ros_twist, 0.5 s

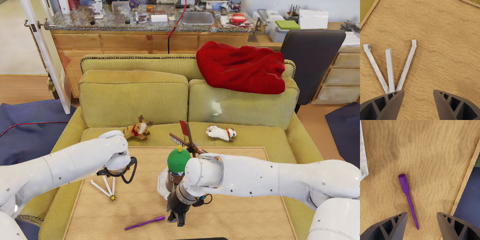R 372 29 139, 3 37 -93, -99 -8 -7, 34. L 543 225 164, 38 14 -91, 38 -92 2, 31. Camera -36 18 979, 73 -5 -68, -5 -100 2

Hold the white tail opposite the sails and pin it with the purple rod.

right_twist: {linear: {x: 0.040, y: 0.024, z: -0.059}, angular: {x: -0.25, y: 0.05, z: 0.18}}
right_gripper: {position: 0.035}
left_twist: {linear: {x: 0.009, y: 0.066, z: -0.074}, angular: {x: -0.03, y: 0.08, z: 0.11}}
left_gripper: {position: 0.032}
